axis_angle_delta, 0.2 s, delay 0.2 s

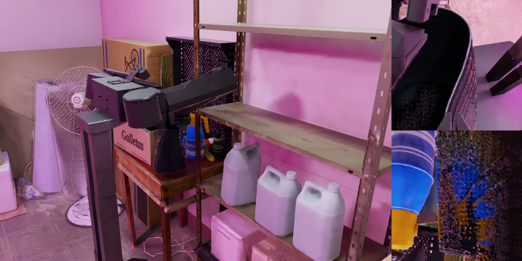R 386 166 284, 33 63 -71, -91 40 -7, 47. L 312 199 297, -26 -71 -65, -96 24 12, 3. Camera -502 -1208 848, 55 76 -34, 81 -59 0

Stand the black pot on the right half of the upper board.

right position: -0.3 0.2 -1.4; rotation: -0.13 0.97 0.22 1.1; gripper: 0.0
left position: 0.0 0.0 0.0; gripper: 0.0
